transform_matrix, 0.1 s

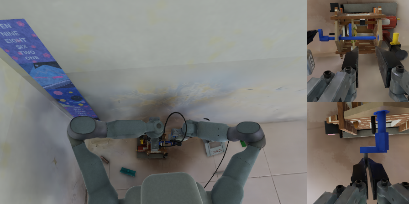R 361 -125 153, -10 26 -96, 99 -6 -12, 6. L 354 15 319, 1 0 -100, 6 100 0, 22. Camera 64 36 1572, 41 -3 -91, -8 -100 -1
right matrix: 0.087 0.991 -0.103 0.361 0.964 -0.058 0.261 -0.125 0.253 -0.122 -0.960 0.153; gripper: 0.006
left matrix: -0.998 0.062 0.014 0.354 0.062 0.998 0.002 0.015 -0.014 0.003 -1.000 0.319; gripper: 0.022

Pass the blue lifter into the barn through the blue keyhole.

right matrix: 0.088 0.991 -0.103 0.362 0.964 -0.058 0.261 -0.119 0.252 -0.122 -0.960 0.153; gripper: 0.002
left matrix: -0.998 0.063 0.014 0.354 0.063 0.998 0.003 0.015 -0.014 0.003 -1.000 0.319; gripper: 0.021
